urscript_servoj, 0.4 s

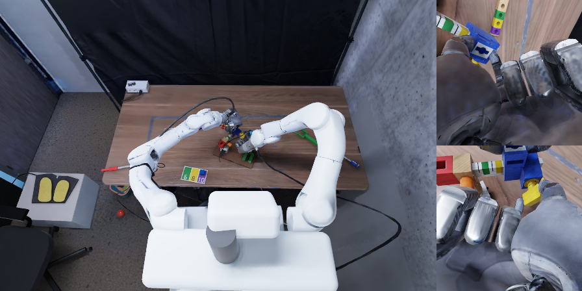R joints 61 -18 -153 -110 -121 12 -6, 564 -69 111, 86 38 -34, 47 -36 80, 30, tips -52 -146 239, -50 -187 240, -25 -147 137, -3 -149 133, 15 -155 126. L joints -5 39 74 -95 41 -13 -32, 586 -15 140, 20 20 -96, 74 -67 2, 25, tips -71 149 226, -72 185 227, -35 153 129, -16 156 127, 5 164 120. Camera -160 41 1321, 48 2 -88, -1 -100 -2
servoj([1.0642, -0.3201, -2.6637, -1.9274, -2.1142, 0.2136, -0.0997]) # right
rq_move(175) # right
set_thumb([-0.052, -0.146, 0.239]) # right
set_index([-0.050, -0.187, 0.240]) # right
set_middle([-0.025, -0.147, 0.137]) # right
set_ring([-0.003, -0.149, 0.133]) # right
set_little([0.015, -0.155, 0.126]) # right
servoj([-0.0817, 0.6806, 1.2836, -1.6509, 0.7083, -0.2264, -0.5659]) # left
rq_move(186) # left
set_thumb([-0.071, 0.149, 0.226]) # left
set_index([-0.072, 0.185, 0.227]) # left
set_middle([-0.035, 0.153, 0.129]) # left
set_ring([-0.016, 0.156, 0.127]) # left
set_little([0.005, 0.164, 0.120]) # left

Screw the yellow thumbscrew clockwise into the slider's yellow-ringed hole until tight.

servoj([1.0173, -0.4615, -2.6687, -1.7321, -2.1280, -0.0987, -0.4033]) # right
rq_move(255) # right
set_thumb([-0.041, -0.164, 0.230]) # right
set_index([-0.042, -0.167, 0.232]) # right
servoj([-0.0806, 0.6736, 1.2855, -1.6490, 0.7020, -0.2348, -0.5626]) # left
rq_move(255) # left
